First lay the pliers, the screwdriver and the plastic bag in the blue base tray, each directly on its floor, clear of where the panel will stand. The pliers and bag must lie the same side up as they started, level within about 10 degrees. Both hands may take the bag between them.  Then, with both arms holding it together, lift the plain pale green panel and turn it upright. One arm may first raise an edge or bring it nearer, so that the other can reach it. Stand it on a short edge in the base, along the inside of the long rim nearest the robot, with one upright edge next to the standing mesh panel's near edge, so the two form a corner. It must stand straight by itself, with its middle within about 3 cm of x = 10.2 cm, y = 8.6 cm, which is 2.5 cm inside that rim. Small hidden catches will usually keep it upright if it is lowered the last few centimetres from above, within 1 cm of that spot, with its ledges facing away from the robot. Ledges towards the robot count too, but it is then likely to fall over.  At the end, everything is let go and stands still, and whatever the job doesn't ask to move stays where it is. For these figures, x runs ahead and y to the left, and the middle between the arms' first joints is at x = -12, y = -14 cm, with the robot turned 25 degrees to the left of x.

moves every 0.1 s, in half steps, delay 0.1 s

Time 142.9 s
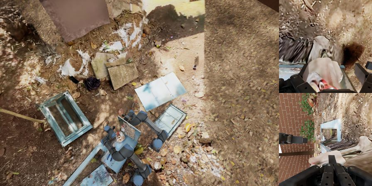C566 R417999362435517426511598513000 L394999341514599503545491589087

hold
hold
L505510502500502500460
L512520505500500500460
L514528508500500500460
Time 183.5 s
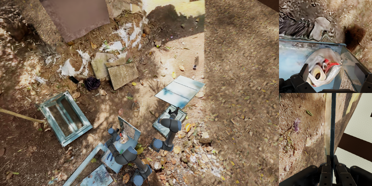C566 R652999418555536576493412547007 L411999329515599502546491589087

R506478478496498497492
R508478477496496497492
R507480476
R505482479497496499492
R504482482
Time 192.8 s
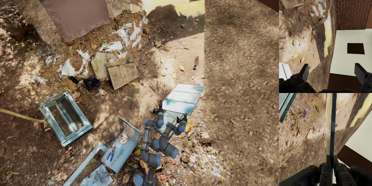C566 R664982382544547577477423560007 L566924408510526596504403526087

L526748547473504483500
L537924548453502473500
L518732516475502484500
L522862499460500476500
L513806474465498478500
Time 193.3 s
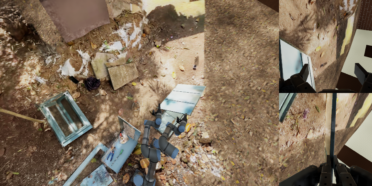C566 R664982382544547577477423560007 L572988416517546587490413548087

L512768473470496482500
L504638477484498491500
L500544491
L501538493
hold
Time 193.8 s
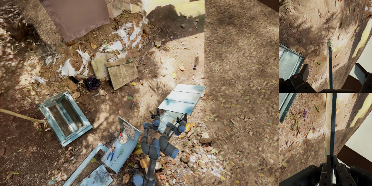C566 R664982382544547577477423560007 L574999411521558579482423561087

hold
hold
hold
L503506510500500500460
L506512519500500500460
L509516525500500500460
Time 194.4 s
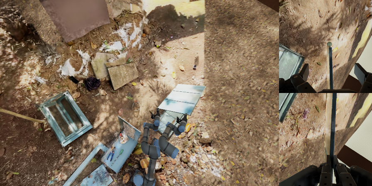C566 R664982382544547577477423560007 L574999412521558579482423561079

L510516522500500500468
L511514519500500500483
L508512519500500500494
L507512517
L505508509
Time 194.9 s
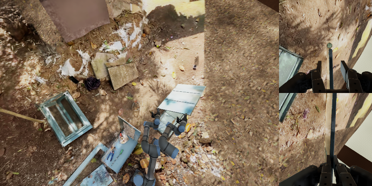C566 R664982382544547577477423560007 L575999418521558579482423561039

L505508509
L505506509
L507508512
L506508511
L506508511
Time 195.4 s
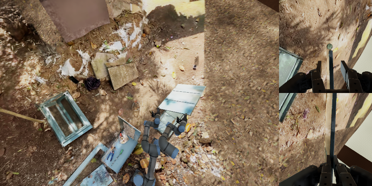C566 R664982382544547577477423560007 L576999420521558579482423561039

L505506509
L504504507
L505504504
L503504505
L503504505
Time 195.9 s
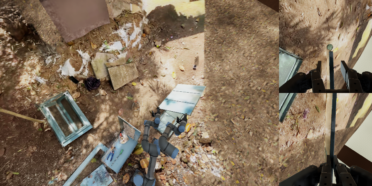C566 R664982382544547577477423560007 L577999422521558579482423561039

L503504505
L503504505
L503504505
L504504503
L504504503
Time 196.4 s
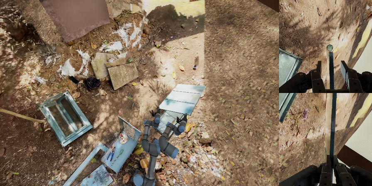C566 R664982382544547577477423560007 L577999423521558579482423561039

L504502503
L502502504
L502502504
L502504504
L503502505
